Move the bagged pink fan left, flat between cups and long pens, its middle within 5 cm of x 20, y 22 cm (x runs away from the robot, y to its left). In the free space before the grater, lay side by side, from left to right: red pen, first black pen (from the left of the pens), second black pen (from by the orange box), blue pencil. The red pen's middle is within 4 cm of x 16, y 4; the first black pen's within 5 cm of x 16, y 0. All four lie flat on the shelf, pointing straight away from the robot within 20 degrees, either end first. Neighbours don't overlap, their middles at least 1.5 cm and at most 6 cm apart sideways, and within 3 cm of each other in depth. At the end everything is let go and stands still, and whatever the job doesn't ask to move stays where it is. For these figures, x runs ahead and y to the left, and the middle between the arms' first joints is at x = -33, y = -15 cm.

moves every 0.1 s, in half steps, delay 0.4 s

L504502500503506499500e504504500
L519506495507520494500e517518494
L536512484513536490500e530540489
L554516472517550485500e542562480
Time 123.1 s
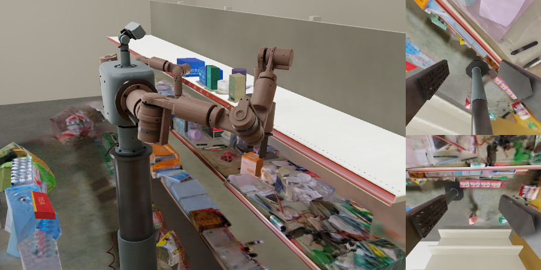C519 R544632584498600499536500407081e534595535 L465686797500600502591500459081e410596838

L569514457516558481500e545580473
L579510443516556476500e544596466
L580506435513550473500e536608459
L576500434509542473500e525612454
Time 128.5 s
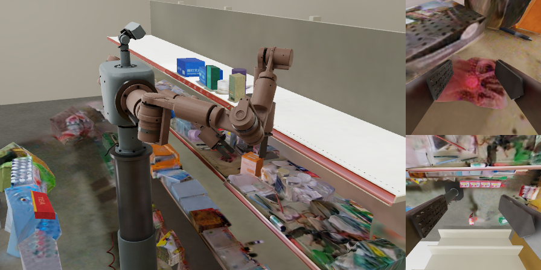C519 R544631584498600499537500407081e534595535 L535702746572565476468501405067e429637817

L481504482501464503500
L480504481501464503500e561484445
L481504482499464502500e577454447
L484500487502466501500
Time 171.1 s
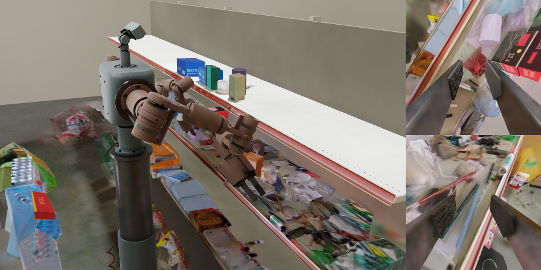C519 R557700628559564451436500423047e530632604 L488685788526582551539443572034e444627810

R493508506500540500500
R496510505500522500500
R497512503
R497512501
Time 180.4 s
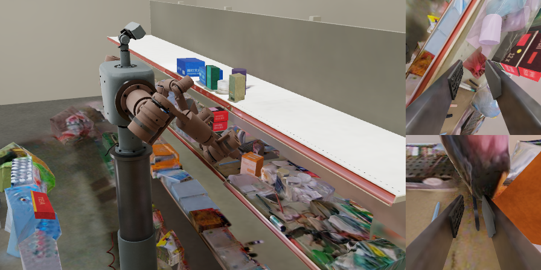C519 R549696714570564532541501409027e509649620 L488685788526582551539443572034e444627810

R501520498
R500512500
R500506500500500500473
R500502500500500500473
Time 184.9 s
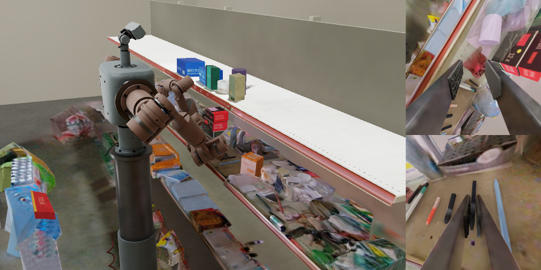C519 R528701738560562551544528415006e496653627 L488685788526582551539443572034e444627810

hold
hold
R500492500
R500484500
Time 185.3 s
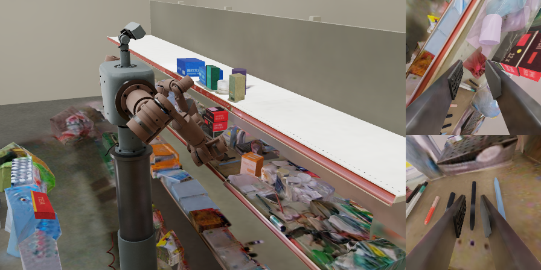C519 R528702738560562551544528414021e496654627 L488685788526582551539443572034e444627810

R500482500
R500482500
R500478500500500500512
R499474502500500500512
R499472502500498500516
R500474500500498500512
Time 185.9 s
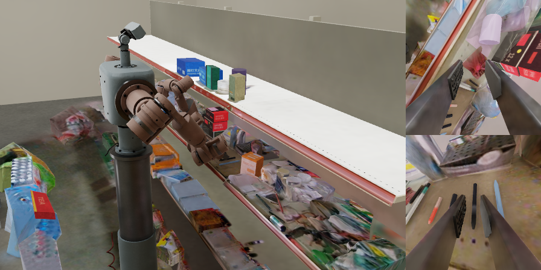C519 R528700738560562551544527415021e496653627 L488685788526582551539443572034e444627810

R502484501
R502494501
hold
hold
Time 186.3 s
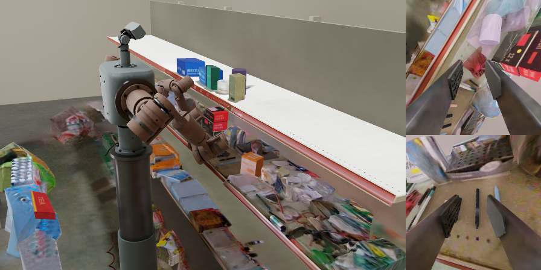C519 R527694738559562551545527415042e497652628 L488685788526582551539443572034e444627810

hold
R499500491497500501500e503500497
R500496468490498504500e513502488
R499488439481492505500e529500475
R496482414474486507500e542498465
R492478397469480507500e547496459
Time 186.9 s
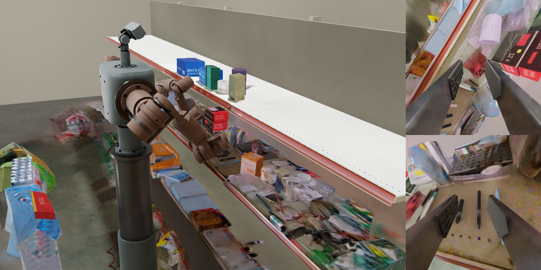C519 R527693738559562551545527415044e498651628 L488685788526582551539443572034e444627810

R488474392469476507500e548494457
R484474394470474505500e544492460
R486476412476478501500e535492467
R492484445487486501500e522496479
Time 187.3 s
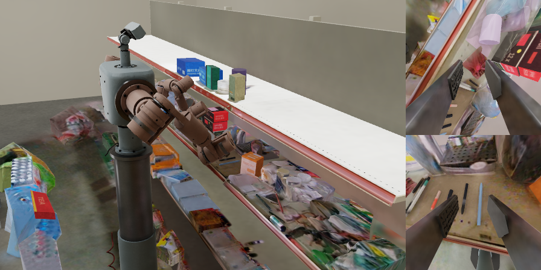C519 R526690725553572545552515416044e504651623 L488685788526582551539443572034e444627810

R498492478496494500500e509498489
R500498494
hold
hold
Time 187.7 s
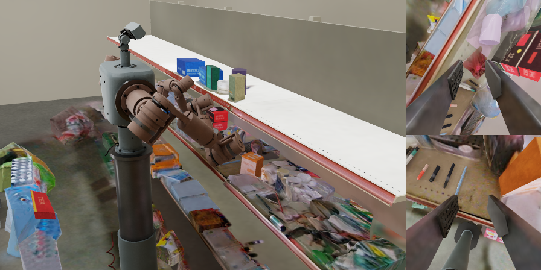C519 R522686706543581539565501424044e511650616 L488685788526582551539443572034e444627810

hold
hold
hold
hold
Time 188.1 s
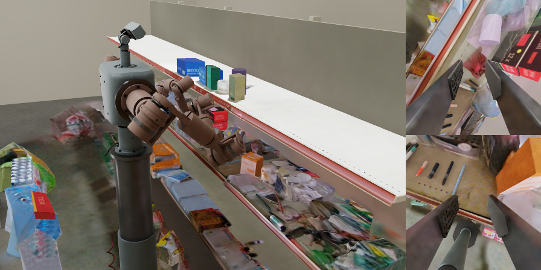C519 R522685704543582538566500425044e512649615 L488685788526582551539443572034e444627810

hold
hold
hold
hold
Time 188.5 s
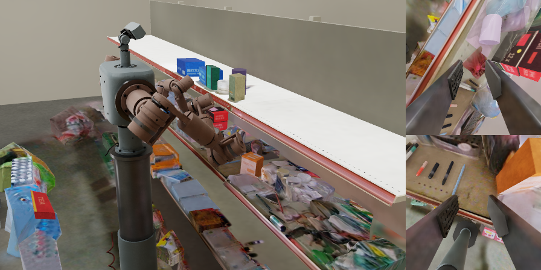C519 R522685704543582538566500425044e512649615 L488685788526582551539443572034e444627810

hold
hold
hold
hold
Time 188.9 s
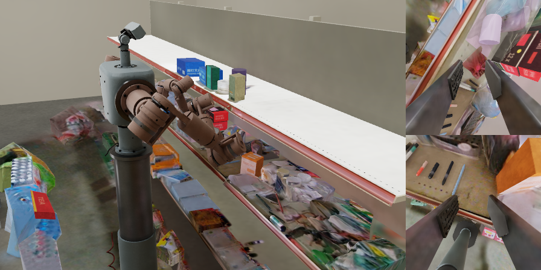C519 R522685704543582538566500425044e512649615 L488685788526582551539443572034e444627810

done
